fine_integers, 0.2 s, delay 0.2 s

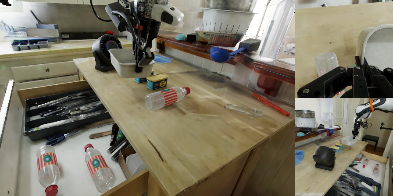R 559 -250 139, 6 26 -96, 39 88 26, 6. Camera 192 -631 312, 65 59 -47, 69 -72 4
55890,-25042,13906,6308,30456,4226,622

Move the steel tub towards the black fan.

57623,-22184,8552,2707,30947,3313,0
